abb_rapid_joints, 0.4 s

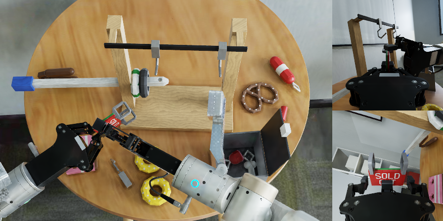R joints 38 22 -72 -75 115 3 21, 476 121 150, 49 87 0, 22 -13 -97, 69. L joints -32 41 70 -55 -68 -60 -43, 479 134 150, 53 -82 23, -82 -56 -13, 6. Camera 150 3 877, 45 3 -89, 2 -100 -2
T_ROB_R: MoveAbsJ [38.4,21.9,-72.5,-74.7,114.6,2.6,20.9], vmax, fine, tool0;
T_ROB_R: g_MoveTo 69.4;
T_ROB_L: MoveAbsJ [-32.4,40.7,70.5,-55.4,-68.1,-59.7,-43.1], vmax, fine, tool0;
T_ROB_L: g_MoveTo 5.7;

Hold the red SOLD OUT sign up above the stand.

T_ROB_R: MoveAbsJ [36.5,27.8,-71.1,-81.7,118.9,2.9,15.6], vmax, fine, tool0;
T_ROB_R: g_MoveTo 69.6;
T_ROB_L: MoveAbsJ [-30.0,46.8,68.1,-62.2,-64.4,-52.9,-39.8], vmax, fine, tool0;
T_ROB_L: g_MoveTo 0.0;
